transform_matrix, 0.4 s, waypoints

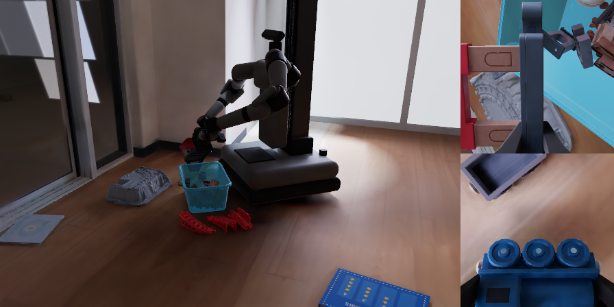R 365 -288 64, 11 21 -97, 98 12 14, 65. L 430 56 272, 5 -66 -75, -12 75 -66, 11. Base. Camera 892 1771 908, -32 -88 -34, -94 34 0
right matrix: -0.145 0.983 0.112 0.365 0.970 0.119 0.210 -0.288 0.194 0.139 -0.971 0.064; gripper: 0.065
left matrix: -0.992 -0.121 0.046 0.430 -0.122 0.746 -0.655 0.056 0.045 -0.655 -0.754 0.272; gripper: 0.011
base: 0.000 0.000 0.000

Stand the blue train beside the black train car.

right matrix: -0.512 0.834 0.204 0.379 0.829 0.542 -0.136 -0.269 -0.224 0.099 -0.970 0.061; gripper: 0.025
left matrix: -0.992 -0.119 0.047 0.430 -0.121 0.747 -0.654 0.056 0.043 -0.654 -0.755 0.272; gripper: 0.000
